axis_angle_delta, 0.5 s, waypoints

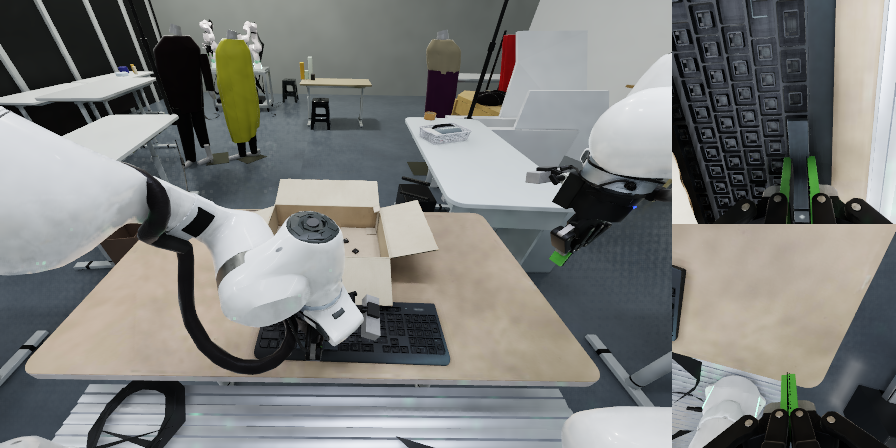R 314 -474 214, 0 0 -100, 34 -94 0, 0. L 232 11 25, 6 0 -100, -100 2 -6, 14. Camera -53 -23 574, 79 -1 -61, 0 -100 2

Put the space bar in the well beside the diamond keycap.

right position: 0.0 0.0 0.0; rotation: 0.87 -0.19 0.45 0.1; gripper: 0.0
left position: 0.1 0.0 0.5; rotation: -0.94 -0.13 0.33 0.2; gripper: 2.9
